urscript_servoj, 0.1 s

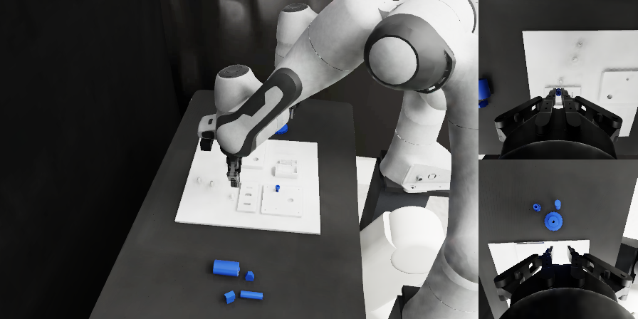R joints 3 -8 -21 -159 -4 152 31, 369 -358 115, 0 1 -100, -100 -1 -1, 32. L joints -29 22 -3 -123 0 146 -78, 482 -58 87, 0 -3 -100, 2 -100 3, 12. Camera 345 798 880, 11 -76 -64, -99 -15 0
servoj([0.0489, -0.1358, -0.3631, -2.7749, -0.0728, 2.6482, 0.5353]) # right
rq_move(160) # right
servoj([-0.5148, 0.3793, -0.0502, -2.1527, -0.0040, 2.5424, -1.3660]) # left
rq_move(219) # left

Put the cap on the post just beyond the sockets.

servoj([0.0227, -0.0516, -0.4232, -2.7100, -0.0454, 2.6600, 0.3961]) # right
servoj([-0.5373, 0.4757, -0.0310, -2.0856, 0.0271, 2.5597, -1.4051]) # left
rq_move(255) # left
